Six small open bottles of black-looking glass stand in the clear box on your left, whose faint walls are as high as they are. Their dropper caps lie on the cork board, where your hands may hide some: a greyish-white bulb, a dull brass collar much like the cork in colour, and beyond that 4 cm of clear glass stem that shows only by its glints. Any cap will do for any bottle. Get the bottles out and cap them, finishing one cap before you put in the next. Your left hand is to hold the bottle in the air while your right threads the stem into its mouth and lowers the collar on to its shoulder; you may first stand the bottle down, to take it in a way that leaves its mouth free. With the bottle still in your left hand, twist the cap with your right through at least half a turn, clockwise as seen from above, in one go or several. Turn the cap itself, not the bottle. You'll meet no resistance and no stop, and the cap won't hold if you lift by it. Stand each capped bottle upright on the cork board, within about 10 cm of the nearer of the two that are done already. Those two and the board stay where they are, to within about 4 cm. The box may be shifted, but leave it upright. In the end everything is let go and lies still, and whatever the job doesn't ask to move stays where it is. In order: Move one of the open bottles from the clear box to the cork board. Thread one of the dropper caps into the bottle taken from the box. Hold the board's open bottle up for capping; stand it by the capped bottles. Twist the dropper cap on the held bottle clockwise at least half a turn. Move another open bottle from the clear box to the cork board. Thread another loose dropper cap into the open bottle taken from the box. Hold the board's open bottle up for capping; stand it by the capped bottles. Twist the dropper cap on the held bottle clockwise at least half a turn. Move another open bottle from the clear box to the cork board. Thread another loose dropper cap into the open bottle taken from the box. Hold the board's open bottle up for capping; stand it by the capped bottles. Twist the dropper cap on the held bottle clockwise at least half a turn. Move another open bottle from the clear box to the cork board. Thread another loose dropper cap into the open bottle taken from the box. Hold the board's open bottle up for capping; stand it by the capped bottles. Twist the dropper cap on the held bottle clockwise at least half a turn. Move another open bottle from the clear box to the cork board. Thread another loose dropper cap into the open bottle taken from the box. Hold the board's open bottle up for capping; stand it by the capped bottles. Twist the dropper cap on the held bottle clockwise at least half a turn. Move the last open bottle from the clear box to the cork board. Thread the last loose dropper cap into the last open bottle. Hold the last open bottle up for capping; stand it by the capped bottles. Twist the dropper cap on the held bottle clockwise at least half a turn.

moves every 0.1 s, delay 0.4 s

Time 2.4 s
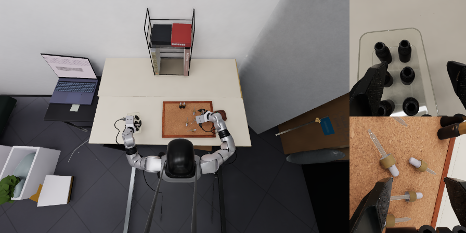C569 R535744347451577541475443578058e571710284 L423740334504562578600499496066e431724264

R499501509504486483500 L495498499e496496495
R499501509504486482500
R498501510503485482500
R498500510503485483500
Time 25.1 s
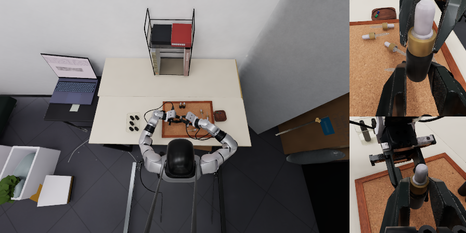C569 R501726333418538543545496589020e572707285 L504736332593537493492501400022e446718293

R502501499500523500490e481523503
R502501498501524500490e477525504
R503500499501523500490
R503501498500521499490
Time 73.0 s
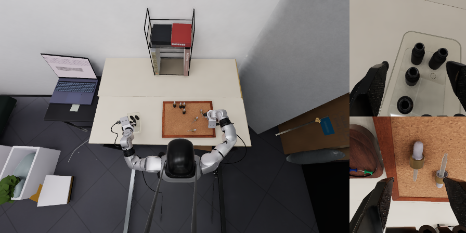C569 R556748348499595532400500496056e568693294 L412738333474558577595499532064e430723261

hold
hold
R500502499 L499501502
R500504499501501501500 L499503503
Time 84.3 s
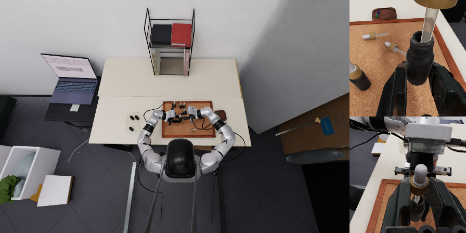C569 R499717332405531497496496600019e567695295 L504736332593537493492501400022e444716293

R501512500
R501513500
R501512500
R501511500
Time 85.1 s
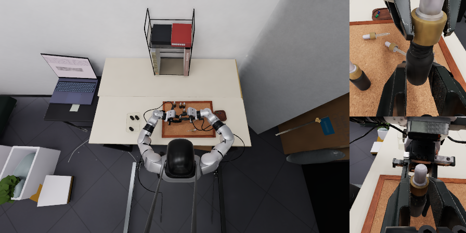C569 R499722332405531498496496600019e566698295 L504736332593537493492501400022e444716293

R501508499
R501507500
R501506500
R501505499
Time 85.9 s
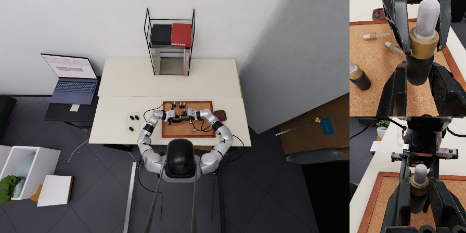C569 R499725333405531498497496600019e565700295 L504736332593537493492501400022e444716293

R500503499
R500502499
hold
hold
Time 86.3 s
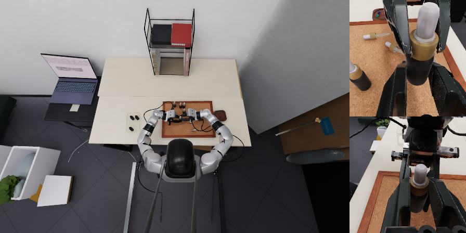C569 R499726332405531498497496600019e566700295 L504736332593537493492501400022e444716293

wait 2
R500501500500503500490
R500501500500506500490
R501501500500513500490
R501500500500518500490
R500500500499521501490
R500500500499522501490
R500500500499523501490
R501500500499524500490
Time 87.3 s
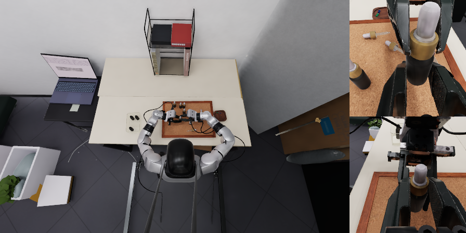C569 R499726333405531508507494600019e568700293 L504736332593537493493500400022e444716293

R501500500499524501490
R501500500499524501490
R501500500499524501490
R502500500499524500490
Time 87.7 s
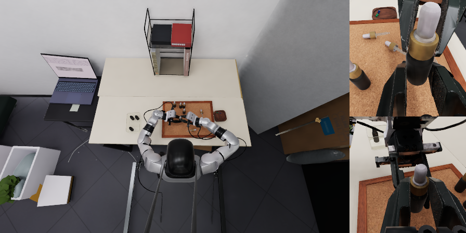C569 R499726333411530534534494594019e573699288 L504736332593537493492500400022e444716293

R502500500499524500490
R502500499500523501490e491519504
R502500499500523501490e487523506
R503500499500523500490
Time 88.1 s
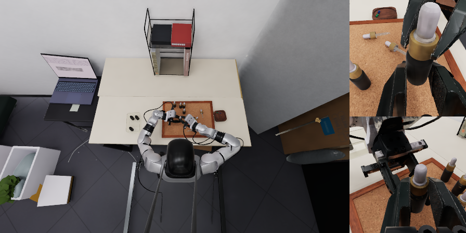C569 R499726334425529560561495579019e574701286 L504736332593537493492501400022e444716293

R503500500500521499490
R503500499500520500490
R503500499500514500490
R502500499500509500490
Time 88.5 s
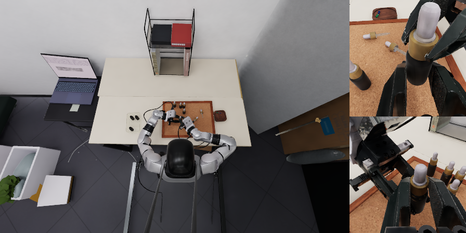C569 R499725335446527579582496558019e570707288 L504736332593537493492501400022e444716293

R501500499499502500523
R500500500499499500523
R501499500499493499518
R501497501500488500500 L499502499
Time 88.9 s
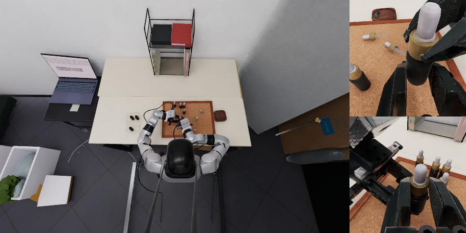C569 R500725335464527589592496539019e564712291 L504736332593537493492501400022e444716294

R501496502500482500500 L499502499
R497495501499478500500 L499502499
R497495501499477500500 L498503500
R496495501499476500500 L499502500
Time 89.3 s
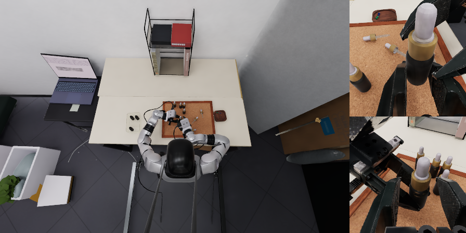C569 R501727335462530587591495542040e565711290 L504735332593536493492501400022e444716294

R497495501499476500500
R498494502500477500500
R499494503500477499500
R499494503501477499500
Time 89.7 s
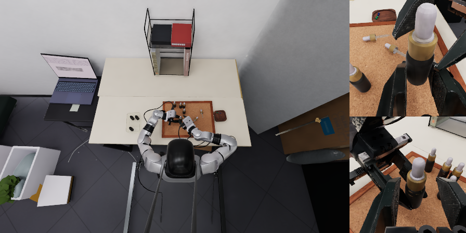C569 R501727335441533574577494564040e572704287 L504735332593537493492501400022e444716294

R500495504501477499500
R501496503500477499500
R501496503500477498500
R501496503500478498500
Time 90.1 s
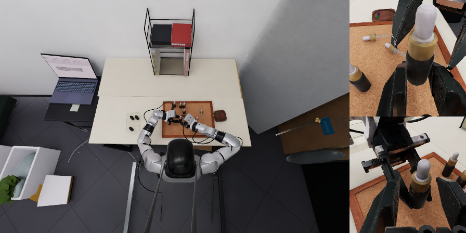C569 R499726333422535552554496584040e574699286 L504735332593537493492501400022e444716293

R502497502500478498500e487504513
R503497502500478499500e485505514
R504495503501482499500
R505493503502485499500
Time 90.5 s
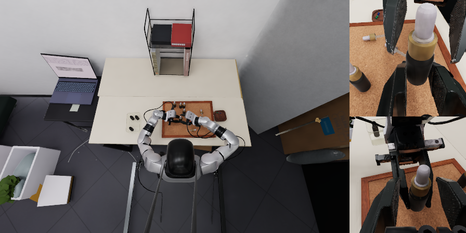C569 R499726333411537526527496596040e572698289 L504735332593537493492501400022e444716293

R503494501501491500492
R502495502501495500492
R502495503501499501495
R501495503
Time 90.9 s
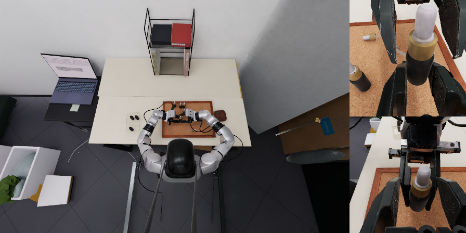C569 R499726332408540501501498600040e567700294 L504735332593537493492501400022e444716293

R501494503
R501495503
R501495503
R500495502
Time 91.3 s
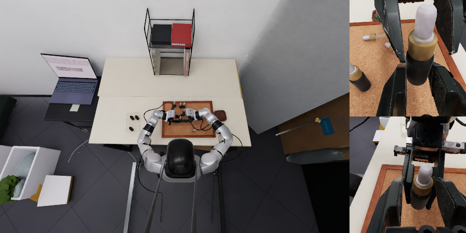C569 R499726331409541495494498600033e565700296 L504735332593537493492501400022e444716293

R500496501
R500498501
hold
hold
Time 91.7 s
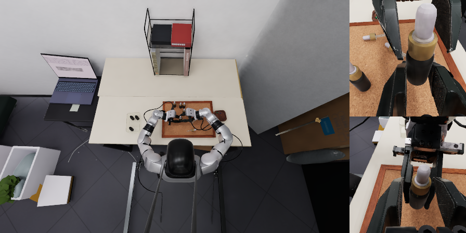C569 R500726332409540496494497600033e565699296 L504735332593537493492501400022e444716293

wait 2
R499500500500499500476
R500500500500499500476
R501500501501502499488
R501501500501505499491
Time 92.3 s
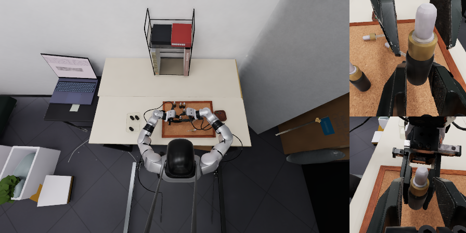C569 R500725332408540496494497600033e565699296 L504735332593537493492501400022e444716293

R501502500500512500490
R501502500499517501490
R501502500499521500490
R501502500500522500490
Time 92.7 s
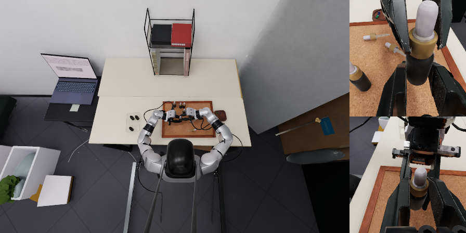C569 R500725332408540497495496600019e566699295 L504735332593537493492501400022e444716293

R501503500500523500490
R501503500500524500490
R501502500499524500490
R501502500499524500490
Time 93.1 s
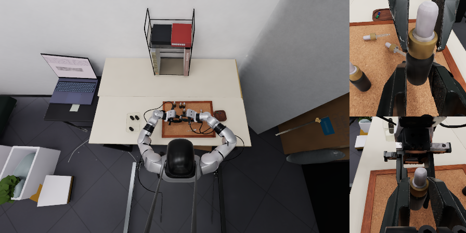C569 R500725333409539516516496599019e570699291 L504735332593537493492501400022e444716294

R502502500499524500490
R502502500500524500490
R502501499500524500490
R503501499500524500490
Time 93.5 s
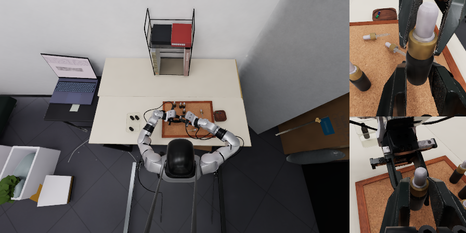C569 R499725334417538542544496590019e573699287 L504736332593537493492501400022e444716293

R503501499499524500490e488521506
R503502499499524500490e483523508
R504501499500523499490
R504500499501522499490
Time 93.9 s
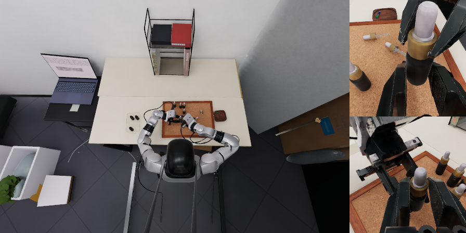C569 R500725335433537565569496573019e572702287 L504736332593537493492501400022e444716293

R503502498500517499490
R503502498500512499490
R502502499500505499522
R501502499500500499522
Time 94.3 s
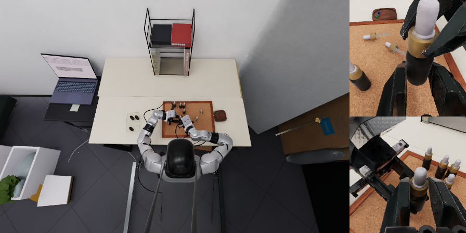C569 R500724335455536581587497550020e567709290 L504736332593537493492501400022e444716293

R501502499500493499515
R501501500500488499500
R500500500500482500500
R498501498500477500500
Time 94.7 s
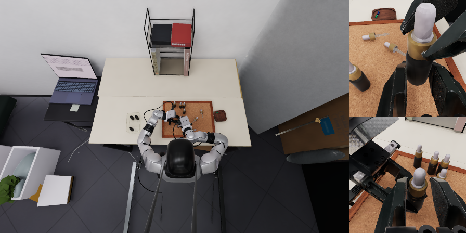C569 R500724335466537586593497538032e563711292 L504736332593537493492501400022e444716293

R498501499500476500500
R497500499501476500500
R497500500501476499500
R498501500501476499500
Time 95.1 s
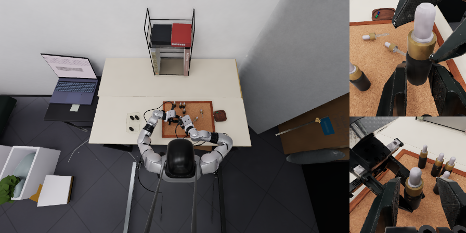C569 R501724335453538580586497552040e568707290 L504736332593537493492501400022e444716293

R498501501501476499500
R500501501501476499500
R500502501500476499500
R502503501500477498500
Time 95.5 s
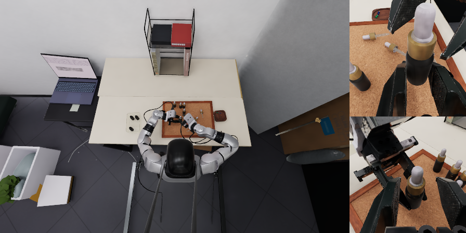C569 R500724335432538562566497575040e573702286 L504736332593537493492501400022e444716293

R501503500500477498500
R502504500500477498500e489506511
R502505499500477498500e486507513
R504504499501477498500
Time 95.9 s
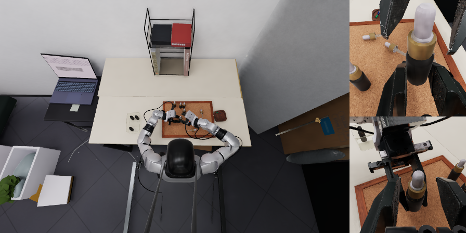C569 R500724334416538539541498591040e573700287 L504736332593537493492501400022e444716293

R504502499501481498500
R504504498500484498500
R504505499500490498493
R503504499500495499493
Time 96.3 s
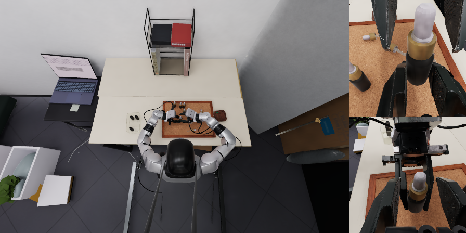C569 R499724333408538512513498599040e569701292 L504735332593537493492501400022e444716293

R502504499500498499472
R501503499500499499475
R501504500500503499487
R501504500500506499491
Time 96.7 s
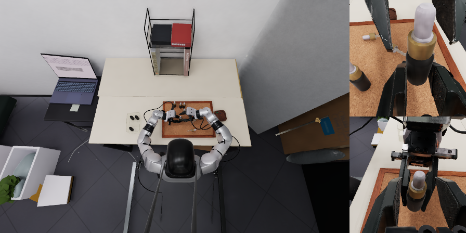C569 R500724333408538496495498600036e565701295 L504735332593537493492501400022e444716293

R500504500500512499491
R501505500499518499491
R500505499499522500490
R501505500499523500490
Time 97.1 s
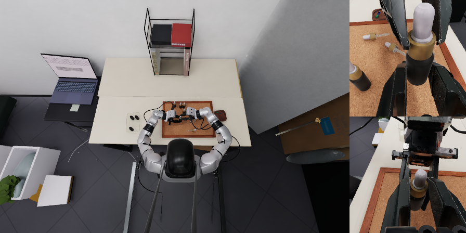C569 R500724333408538497495497600019e565702295 L504736332593537493492501400022e444716293

R501505499498524500490
R501505499498524499490
R501505499498524499490
R502505499498524499490
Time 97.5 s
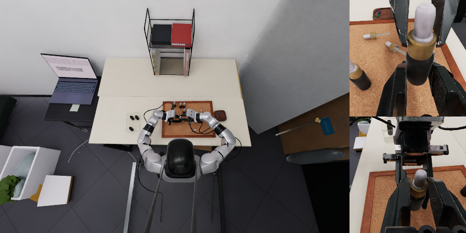C569 R500724333409537517517495598019e570702290 L504736333593537493493500400022e444716293

R503504499498524500490
R503504499499524500490
R503504499499524499490e492519500
R503504499499524499490e488521503
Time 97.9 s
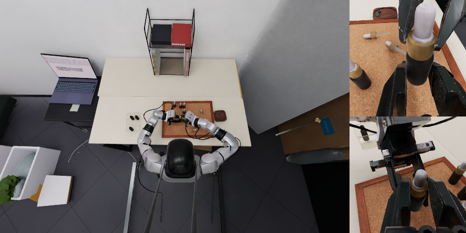C569 R499724334418536543545496589019e573703286 L504736333593537494493500400022e444716293

R503503499499524499490
R504503498499524499490
R503504498499523499490
R503504498499521499490
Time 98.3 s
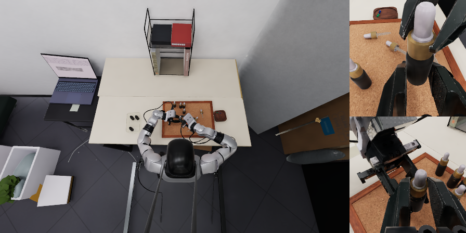C569 R499724335434535566570497572019e571707286 L504736333593537494493501400022e444716293

R503504498499516499490
R503504498499511499490
R502503497500505499490
R501503498
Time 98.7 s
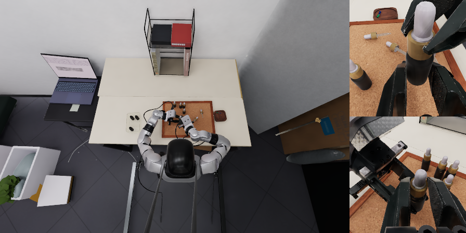C569 R500724336455535582587498548019e565714289 L504736333593537494493501400022e444716293

R500503498
R500504498
R500504498
R500504498
